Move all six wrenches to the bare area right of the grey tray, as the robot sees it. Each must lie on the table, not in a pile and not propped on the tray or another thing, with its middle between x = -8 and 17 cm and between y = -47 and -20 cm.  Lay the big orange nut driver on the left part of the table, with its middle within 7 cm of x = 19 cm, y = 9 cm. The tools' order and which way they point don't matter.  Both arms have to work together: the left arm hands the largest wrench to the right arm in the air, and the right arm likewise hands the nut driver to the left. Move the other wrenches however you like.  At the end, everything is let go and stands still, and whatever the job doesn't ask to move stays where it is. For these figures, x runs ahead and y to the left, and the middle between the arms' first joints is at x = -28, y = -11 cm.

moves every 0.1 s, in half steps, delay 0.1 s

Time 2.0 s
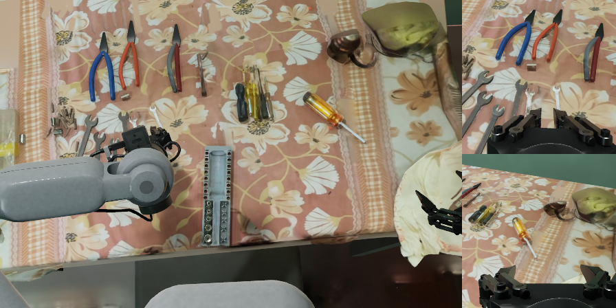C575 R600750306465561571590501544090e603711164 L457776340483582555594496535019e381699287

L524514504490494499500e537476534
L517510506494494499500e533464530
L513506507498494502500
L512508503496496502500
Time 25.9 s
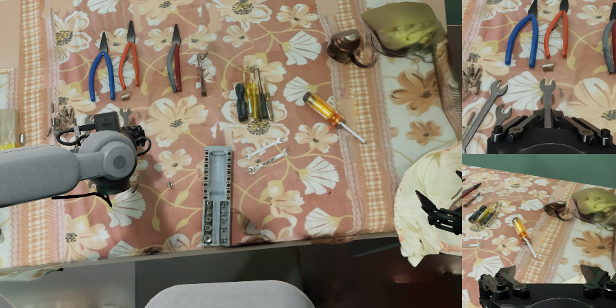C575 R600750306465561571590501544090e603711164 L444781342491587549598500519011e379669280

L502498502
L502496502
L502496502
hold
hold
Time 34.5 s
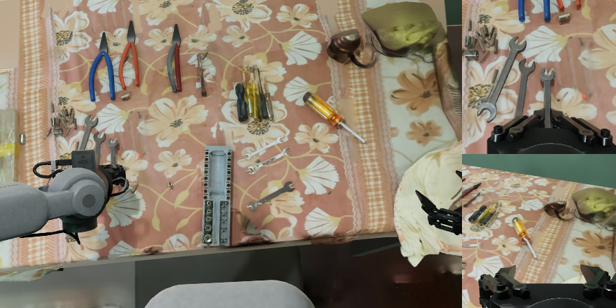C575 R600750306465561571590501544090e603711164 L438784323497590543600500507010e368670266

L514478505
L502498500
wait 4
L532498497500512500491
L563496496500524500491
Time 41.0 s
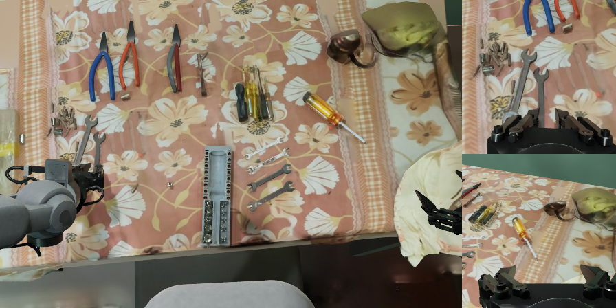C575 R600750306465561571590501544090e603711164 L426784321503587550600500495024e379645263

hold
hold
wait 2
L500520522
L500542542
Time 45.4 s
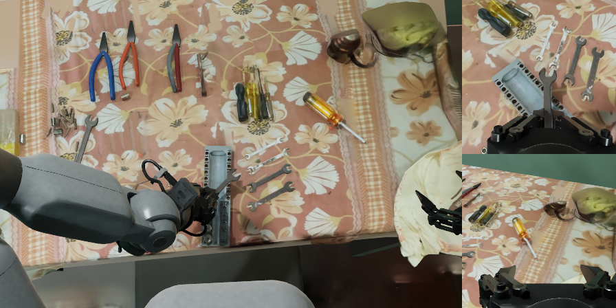C575 R600750306465561571590501544090e603711164 L496780305536587534570499429011e413647292

L572498483500518498490e523534531
L574498482500520498490e515546532
L572498481500518498490
L572504483502520498490
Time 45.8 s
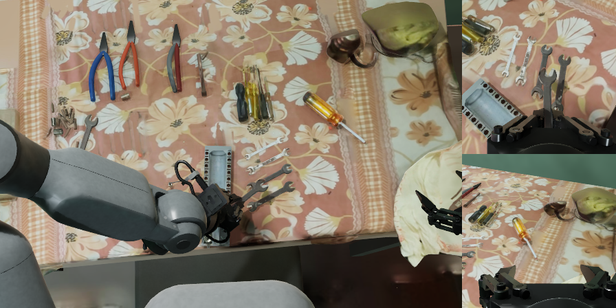C575 R600750306465561571590501544090e603711164 L512780300541587528558499419011e420654298

L570514483502520500490e529556535
L568518485500518500490e516572536
L558534486498510498490
L545552493500506498490
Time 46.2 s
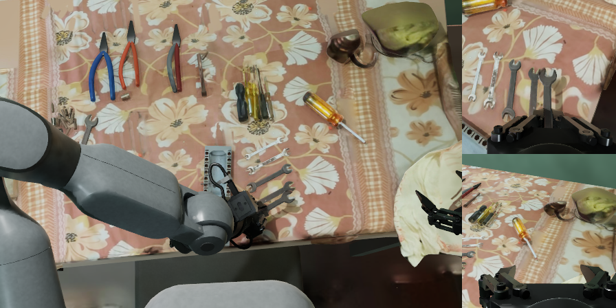C575 R600750306465561571590501544090e603711164 L523784297543587524548500412011e425663303

L527548495e507580525
L510530501e478578518
L508516499
L506508501498500498515
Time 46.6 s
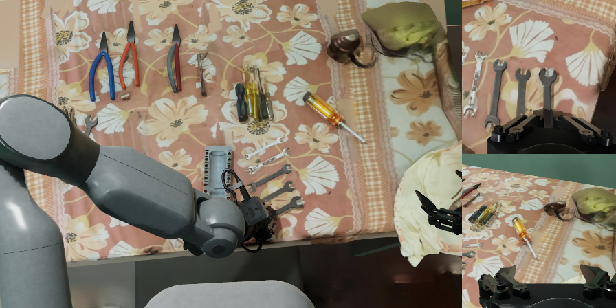C575 R600750306465561571590501544090e603711164 L527792296544587523546500411011e426677308

L504504502500500500515e474546503
L500498504500498500512e466552502
L506492499
L498468498
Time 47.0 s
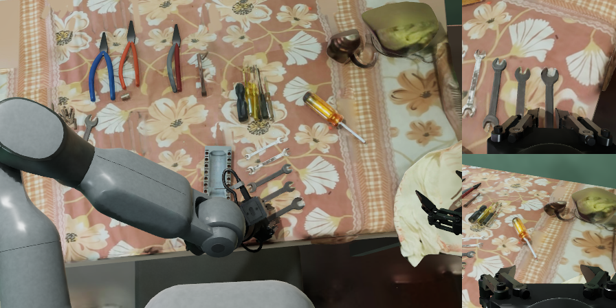C575 R600750306465561571590501544090e603711164 L527792296544587523547499412024e422682308

L491448493e465492490
L485434492e455484487
L481432486
L491458491
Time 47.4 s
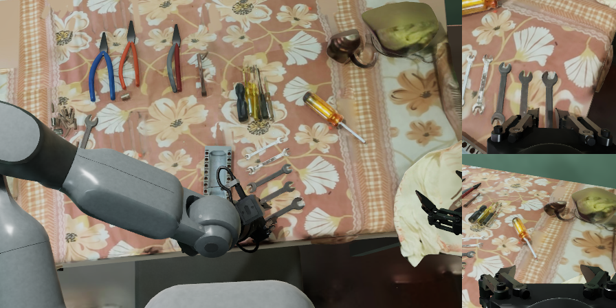C575 R600750306465561571590501544090e603711164 L524781294544587522547499412024e416680306

L500484498
hold
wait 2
L491500507502500502500e496494498
L462508532504494504500e481482490
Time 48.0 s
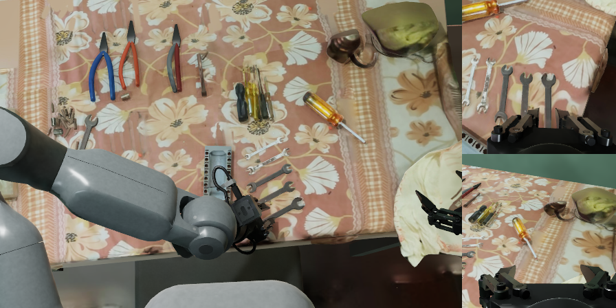C575 R600750306465561571590501544090e603711164 L523779294544587523547500412024e413676304

L421516566507486511500e458464478
L380520594509478515500e442448462
L344516609511472515500e425436446
L313508617511466515500e415432429
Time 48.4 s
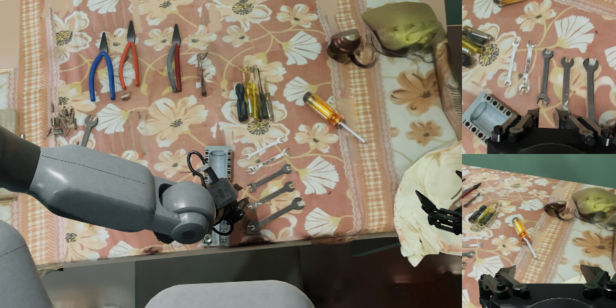C575 R600750306465561571590501544090e603711164 L505782308535588531556507417024e405669299

L292498605509462515500e408434414
L282490590509460513500e406442400
L280486568507458507500e407452388
L289486541504456500500e410466378
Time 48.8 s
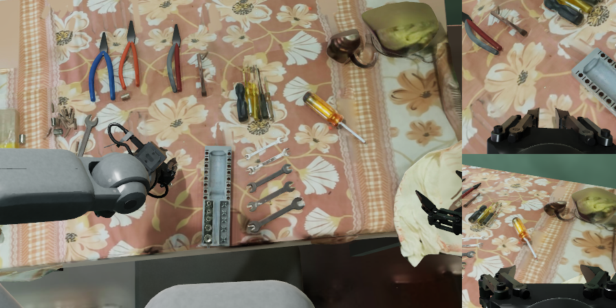C575 R600750306465561571590501544090e603711164 L463781328517588544575518436024e386657280

L310490515501458494500e416484377
L340498494501462490500e426500380
L371506481499464486500e437514389
L407514468498470482500e446526402
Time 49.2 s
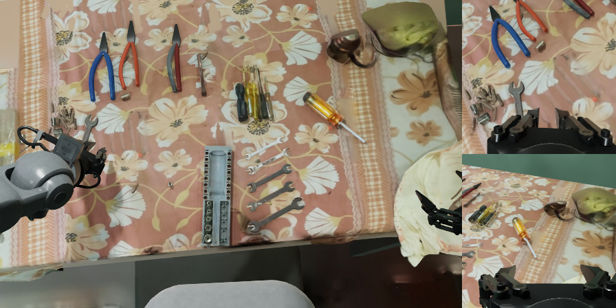C575 R600750306465561571590501544090e603711164 L425780330508588548592512462024e369655254

L435516469500476482500e456532415
L459518472498482484500e467532434
L478516478497488488500e478526456
L487510489499494494500e489516475
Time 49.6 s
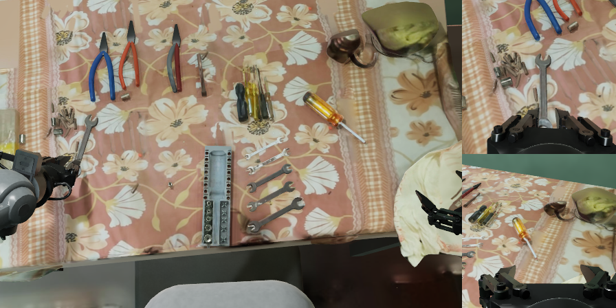C575 R600750306465561571590501544090e603711164 L416783324512587548597501475024e361660240

L492504495e495506489
L496502500
hold
hold
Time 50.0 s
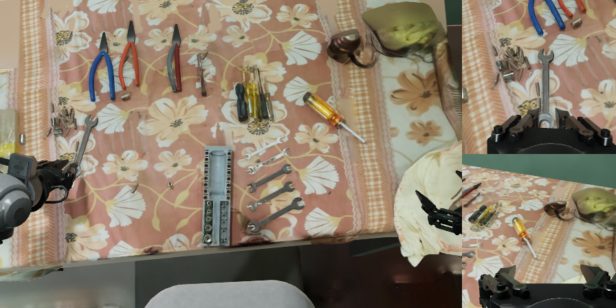C575 R600750306465561571590501544090e603711164 L415783323512587548597500475024e360662239

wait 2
L498526516494500501500
L501550528486500503500
L500542522490500503500
L501526512
L500516502
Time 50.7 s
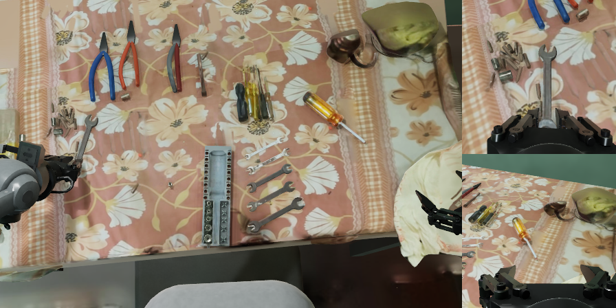C575 R600750306465561571590501544090e603711164 L415791327512590542597499476024e362663248

L498510502
L498506502
L500506500
L498506498500500500476
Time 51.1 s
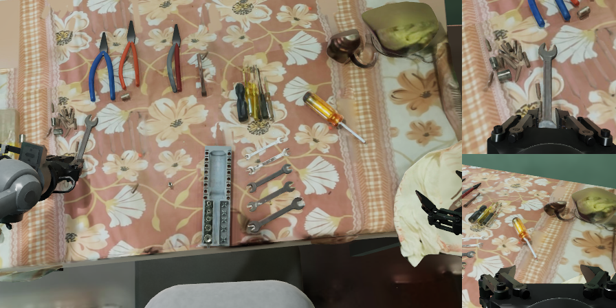C575 R600750306465561571590501544090e603711164 L415792327512590543597499475024e362664250

L498506496498500502476
L498504496498500500485
L498504496498500500488
L498504496498500500488
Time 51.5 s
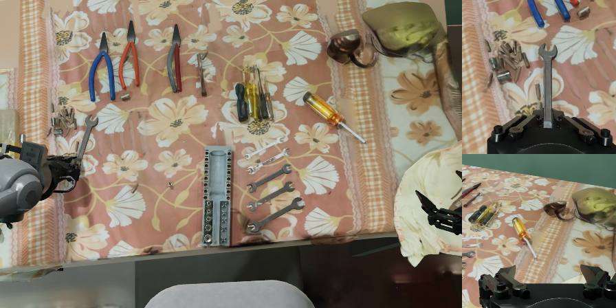C575 R600750306465561571590501544090e603711164 L416793328512590543597499475012e362664250

L498504496498500500488
L498490496
L498476496
L516444502
L532420505
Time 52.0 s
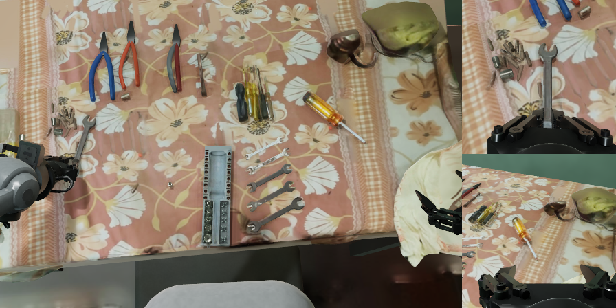C575 R600750306465561571590501544090e603711164 L415790327511590541597499476012e362663248

L525444509
L511478507
L504496500
L504496500
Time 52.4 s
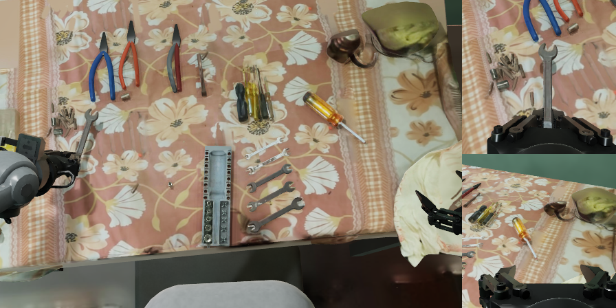C575 R600750306465561571590501544090e603711164 L418781327511590542597499475012e363659245

L504496502
L502496502
L502496502
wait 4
L511494509502506502490e505494511
L540482526506522503490e521478532
L582470543508542503490e540462558
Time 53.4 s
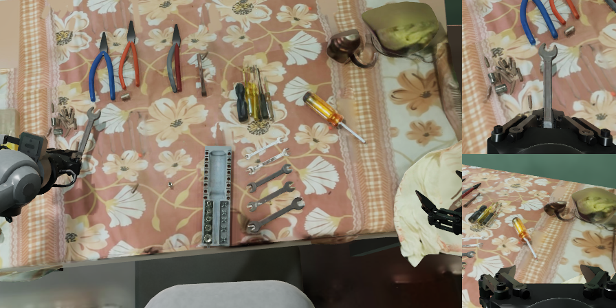C575 R600750306465561571590501544090e603711164 L423779329514590542595500468012e366656250

L620464547506558503490e560456583
L654468530502570502490e575460596
L671480503498572502490e582470599
L665492479496566502490e581482591
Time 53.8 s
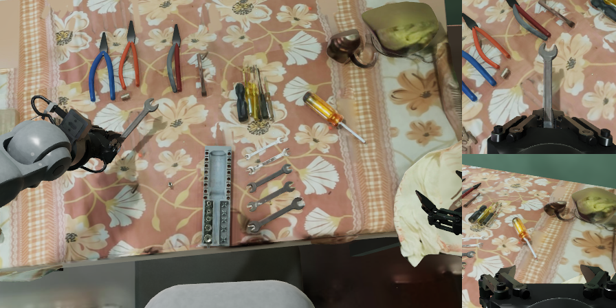C575 R600750306465561571590501544090e603711164 L453773334532589533569502427012e378649265

L634498468494556499490e569492571
L583502474494534499490e544498545
L531502495498512500490e516502518
L504502502
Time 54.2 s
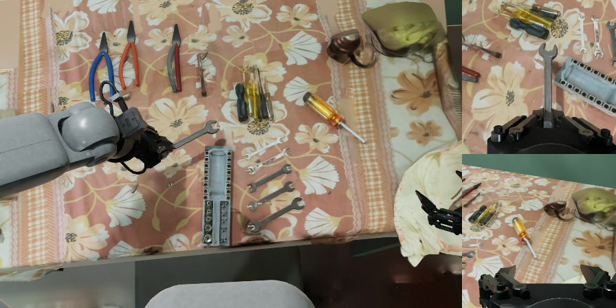C575 R600750306465561571590501544090e603711164 L472773329539590520547500412012e389647276

L498500504
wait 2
R498500502e504500502
R493500509500494498500e515496512
R486500521498488498500e531492527
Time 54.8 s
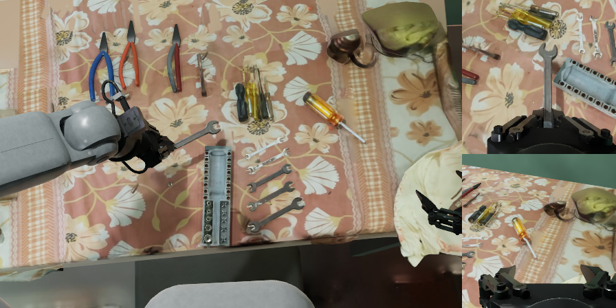C575 R599750307465561571590500544090e604711165 L472773329539590520546500411012e389647277

R479502532498484496500e546488543
R472502541499478494500e557484556
R461502548497472494500e567482573
R450504557497468494500e573478590
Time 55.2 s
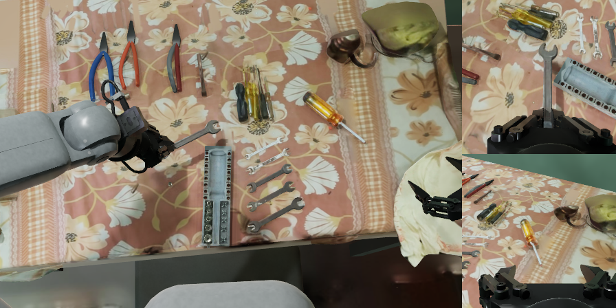C575 R594750315457564564582498557090e614708176 L472773329539590520546500411012e389647277

R439504564497464492500e574474606
R427508565495462489500e570472622
R415508568495458489500e564472637
R401510566495454489500e555470650
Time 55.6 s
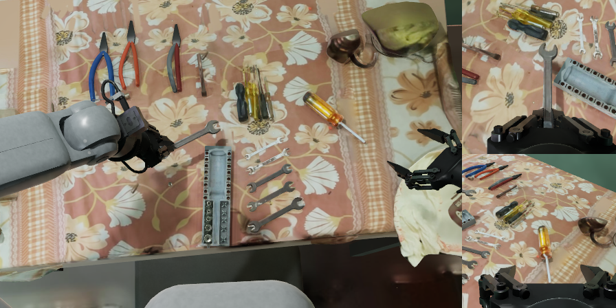C575 R581750327447568550565495576090e627703198 L472773329539590520546500411012e389647277

R391514565495452489500e544470661
R379518560495452489500e527472670
R370520553495452489500e510472674
R359522544495450489500e494474678
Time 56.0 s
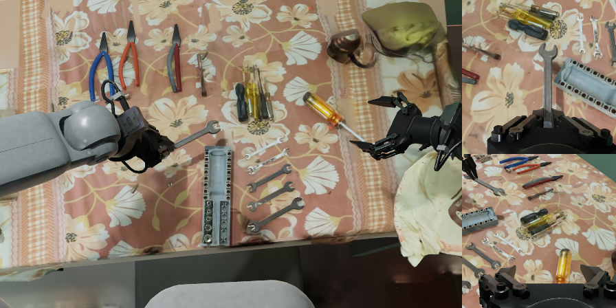C575 R559753339439574529537493593090e632698230 L472773329539590520546500411012e389647277

R352524535495448489500e476478678
R351524523495450489500e458480673
R350522515497452490500e443482663
R349526503497452490500e432486652
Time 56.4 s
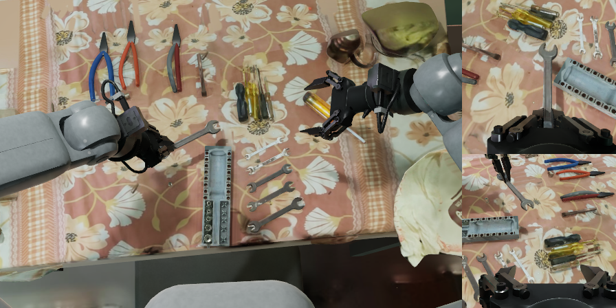C575 R534757345438578509507494600090e628694258 L472773329539590520546500411012e389647277

R354530489495454489500e421490641
R359528481497458492500e415494624
R370526477497462494500e413496608
R382524470497464494500e414498592
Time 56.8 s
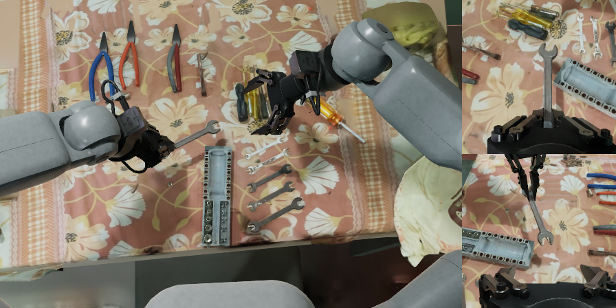C575 R504762342444582487474497597090e611692286 L472773329539590520546500411012e389647277

R399522469499468494500e420500576
R413520469499474494500e427500561
R430516473498480496500e439500546
R448512477498484496500e454502534
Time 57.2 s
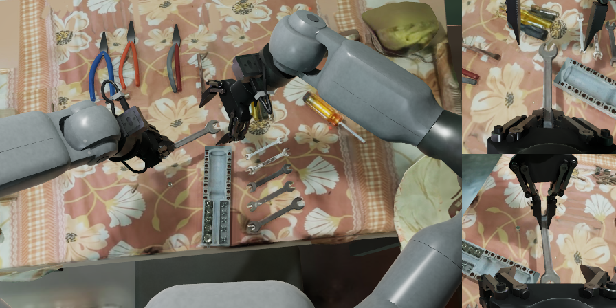C575 R486766337450584477457499590090e598692299 L472773329539590520546500411012e389647277

R471508487498490498500e472502519
R486504495e487502509
hold
hold
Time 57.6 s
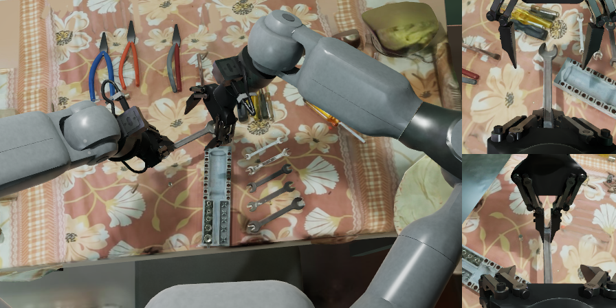C575 R483766335452584474453500588090e594692302 L472773329539590520546500411012e389647277

hold
hold
R500502500500500500460 L502494500
R500500500500500500460 L502488500
R500500500500500500460 L504484502
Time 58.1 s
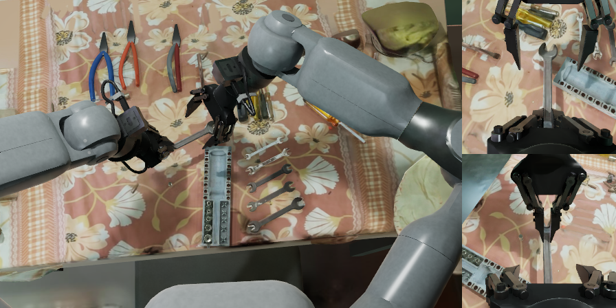C575 R483767335452584474453500588059e594692302 L472772329539590519546499411012e390646276

R500500500500500500470 L506484503e523472494
R500500500500500500482 L506486503e526468497
R500500500500500500492e498484500 L500488502
Re498480500 L500490502
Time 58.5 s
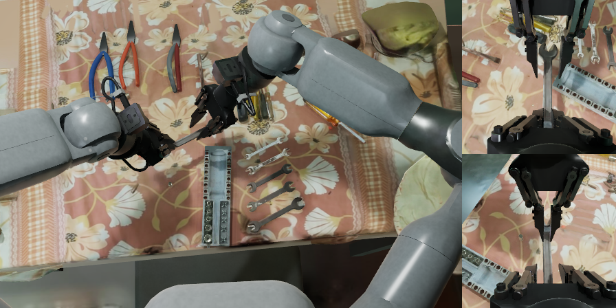C575 R483767335452584474453500588031e594692302 L473770329539590520546499411012e392643276

R502498504 L502490502
L504490500e519480496
L504488502e522476496
L502488502
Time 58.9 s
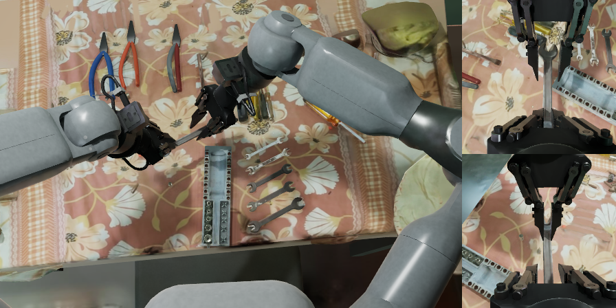C575 R483767335452584474453500588030e593690302 L473767329539590520546499411012e394641275

L502490502
L502490502
L504488502
Re498484500 L504488502e517482494
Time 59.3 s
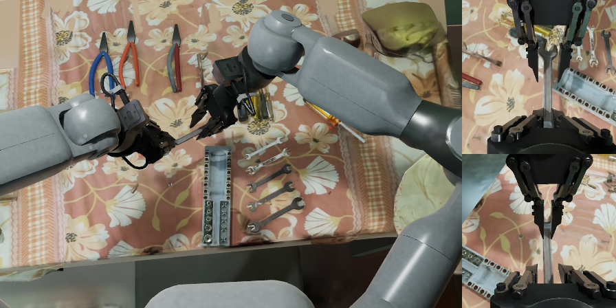C575 R483767335452584474453500588030e593689302 L473766329539590519547499412012e396638274

Re498482500 L504490502e519480496
R502500500500500498469 L500494502
R500500500500500500469
R500500500500500500481
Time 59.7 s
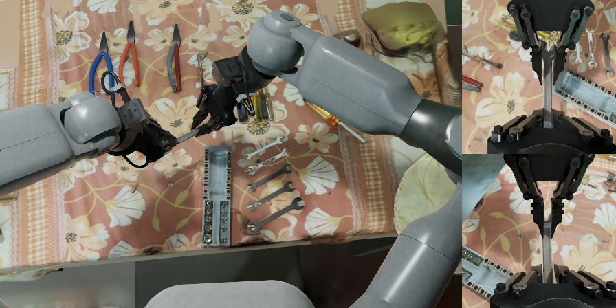C575 R483767335452584474453500588015e593688302 L474765330539590520546499411012e397637273

R500500500500500500488
R500500500500500500488
R500500500500500500488
hold
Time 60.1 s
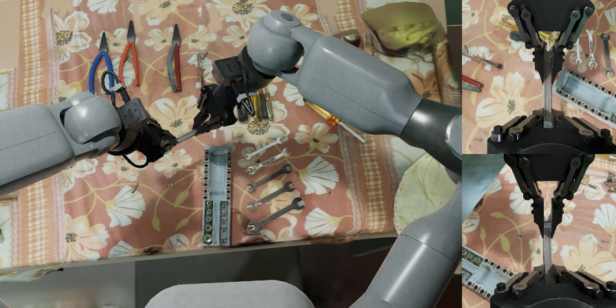C575 R483767335452584474453500588012e593687302 L474765330539590520546499411012e397636273

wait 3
L500500500500500500540
L500498500500500500540
L496492498500500500540
L492486495500500500520
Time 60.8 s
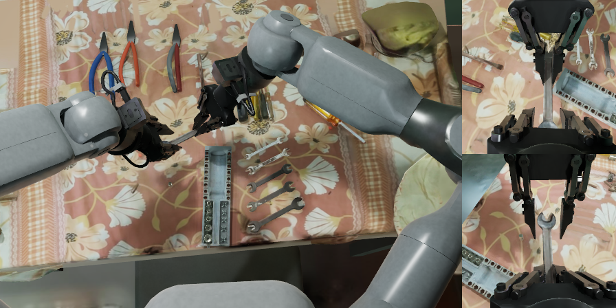C575 R483767335453584474453500588012e593687302 L474764330539590520546500411044e397636272

L481472492502498496507
L473458487503498492500e471480447
L469454485503500492500e468482438
L469458485505500492500
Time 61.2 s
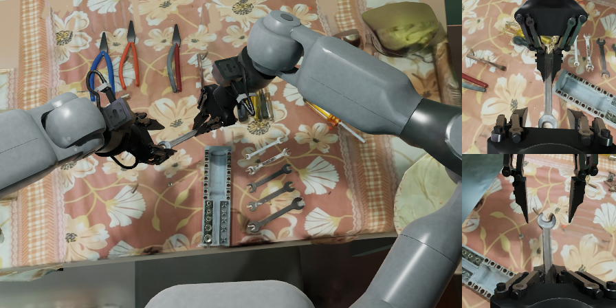C575 R483767335453584474453500588012e593687302 L470757328542588522546500411057e393634265

L483478488
L495494493
hold
hold
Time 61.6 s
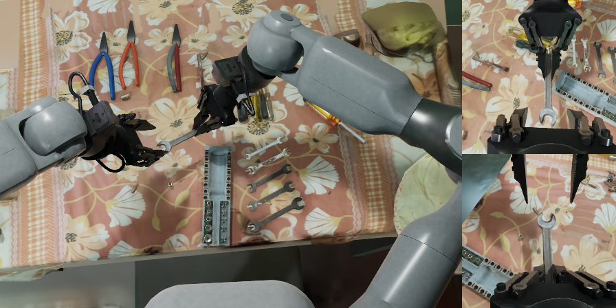C575 R483767335452584474453500588012e593687302 L467753327544586523546500411057e389633259

hold
R508502503500504500490e509498495
R533504515502512498490e526494481
R571510529504524496490e554490461
R606516541504538496490e577486438
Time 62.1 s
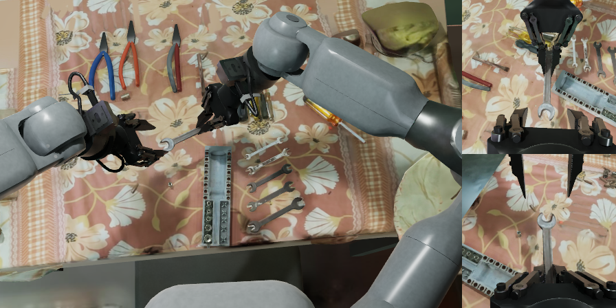C575 R487767337451585478458499591012e597686299 L467753327545586523547500411057e389633259

R635520540505548494490e593486415
R657522534505554494490e601492394
R667524519504558498490e603500374
R671530501504560500490e599512357
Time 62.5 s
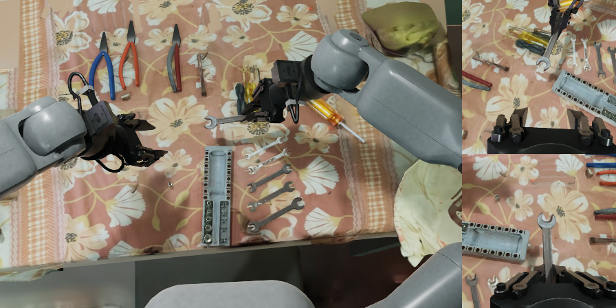C575 R517772346450587502496495600012e616685279 L467753327545586523547500412057e389633258

R661534480502560500490e586524348
R642534464500558504490e570536346
R616534450497554508490e554546349
R590536443497550508490e537552359
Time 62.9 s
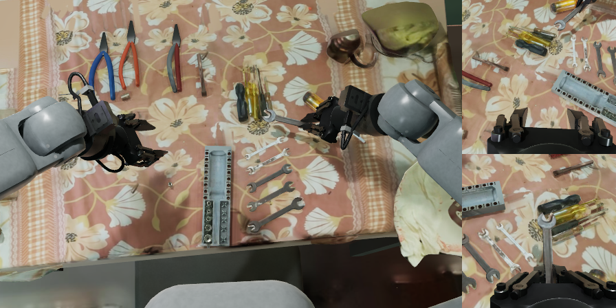C575 R546779341454586523536495593012e630691252 L467753327545587523547500412057e389633258

R562532442497542510490e521554375
R540528444495534510490e508548398
R527526453495524506490e502540424
R509512473497514506490e499528454
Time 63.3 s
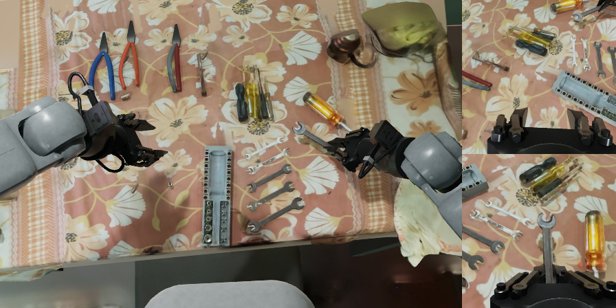C575 R555785330457585531558499581012e633699232 L467753327545587523547500412057e389633258

R501500494500506504490e500514482
hold
hold
hold
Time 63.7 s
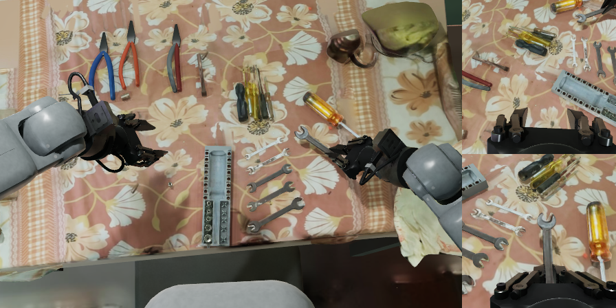C575 R555785330457584532560500580012e633701228 L467753327545587523547500412057e389633258

hold
R500512498
R500524498
R500532498
R500524496
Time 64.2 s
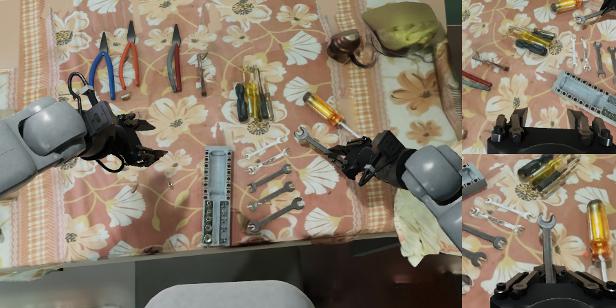C575 R555789330456584533560500580012e633701229 L467753327545587523547500412057e389633258

R502522496
R502524500
R502520498500500498540
R500512498500500498540
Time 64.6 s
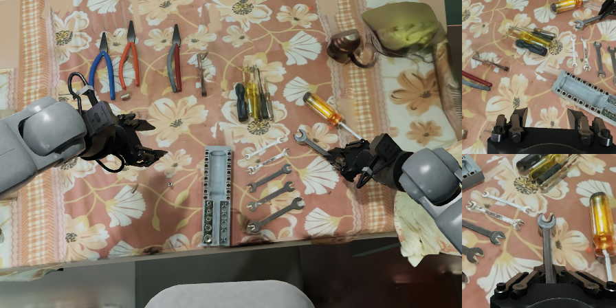C575 R556792330457584533560500580016e633700230 L467753327545587523547500412057e389633258

R498494498500498500540
R498482496498498500523
R502470500500500500510
R502466500
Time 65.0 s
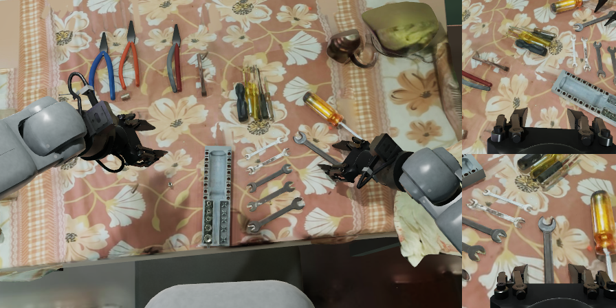C575 R556790329457585532560500580061e633701229 L467753327545587523547500412057e389633258

R504468498
R504468498
R504468498e499498486
R504472498e501486490
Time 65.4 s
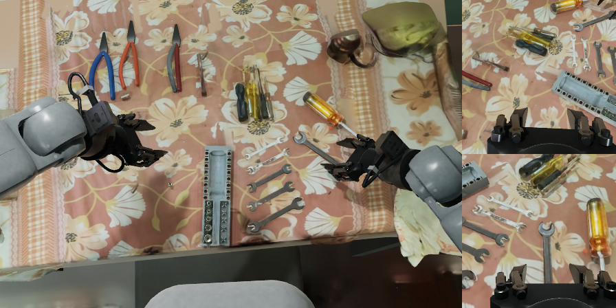C575 R557783329457584533560500580061e633702226 L467753327545587523547500412057e389633258

R503492494
R499504492
R499504494
hold
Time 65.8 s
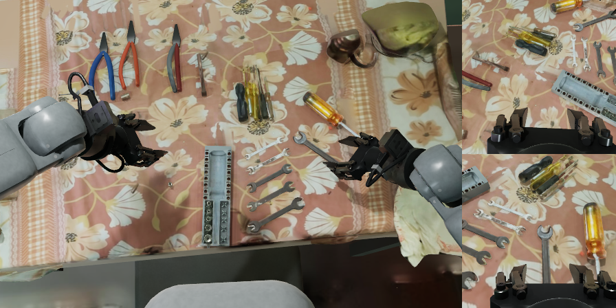C575 R557782329457584533560500580061e633701225 L467753327545587523547500412057e389633258

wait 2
R496502504e499500506
R490502515500500504500e500498520
R487502533499500506500e500494538
R493504548500502504500e501486552
